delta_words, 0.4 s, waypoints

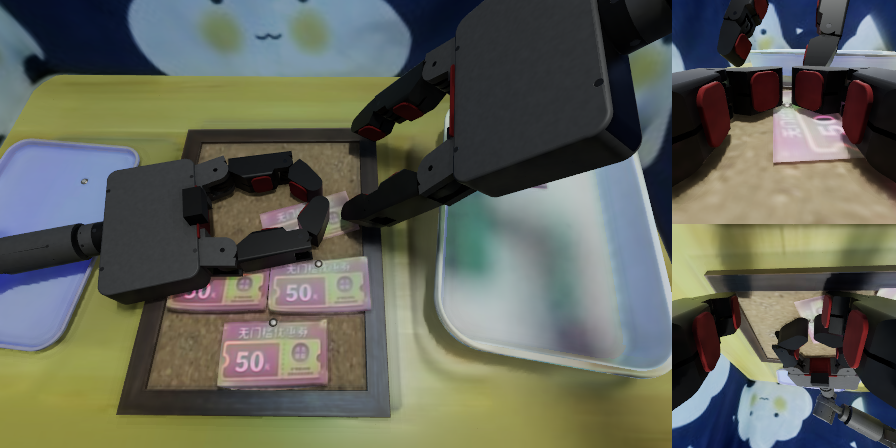R 29 385 273, -54 82 19, -12 14 -98, 106. L -18 403 243, 97 4 22, 22 4 -97, 2. Camera 432, -2 90 44, 100 2 0

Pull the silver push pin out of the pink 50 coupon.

L right 7 away 2 tipaway 0 close 1
